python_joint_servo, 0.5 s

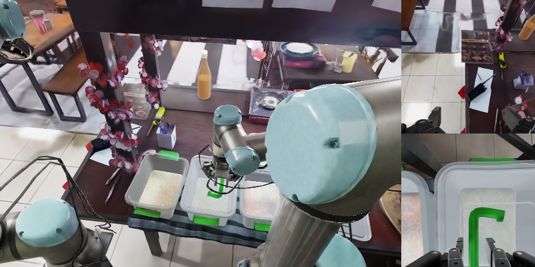R joints 112 -88 137 -139 -90 24, 298 -72 137, -1 0 -100, 4 100 0, 34. L joints 108 -115 107 -110 -99 -164, 374 549 524, 47 -1 -88, 0 -100 2, 88. Camera -252 -71 899, 72 10 -69, 13 -99 0
right.servo_j([1.948, -1.530, 2.385, -2.419, -1.576, 0.420])
right.gripper.move(0.034)
left.servo_j([1.882, -2.001, 1.869, -1.915, -1.726, -2.870])
left.gripper.move(0.088)

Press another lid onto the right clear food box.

right.servo_j([1.737, -1.502, 2.250, -2.315, -1.577, 0.203])
